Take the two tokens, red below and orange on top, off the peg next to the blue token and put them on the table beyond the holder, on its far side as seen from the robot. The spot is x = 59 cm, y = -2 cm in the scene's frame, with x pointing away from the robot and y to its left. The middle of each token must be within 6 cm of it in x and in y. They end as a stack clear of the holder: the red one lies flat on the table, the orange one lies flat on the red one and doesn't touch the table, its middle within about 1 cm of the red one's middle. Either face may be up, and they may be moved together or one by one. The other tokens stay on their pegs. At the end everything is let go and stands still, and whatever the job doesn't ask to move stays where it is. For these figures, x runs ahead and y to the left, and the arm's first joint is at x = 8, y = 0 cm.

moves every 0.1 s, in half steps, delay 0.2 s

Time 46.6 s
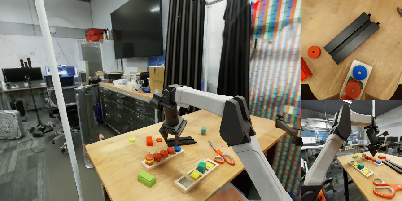C515 R521594409519590540583507445048

R493566505487502489500
R493554505491502491500
R496542504493502493500
R496532504494502495500
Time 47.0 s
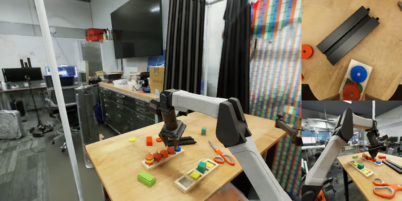C515 R521600408524590535583500444048

R496532504494502495500
R496530504494500495500
R496530504494500495500
R496530504494500495500
R496530504494500495500
R496524504494500495500
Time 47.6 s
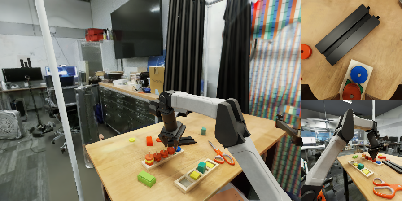C515 R521601409525591535583499443048

R496510502
R496494502
R498494500
R500496500
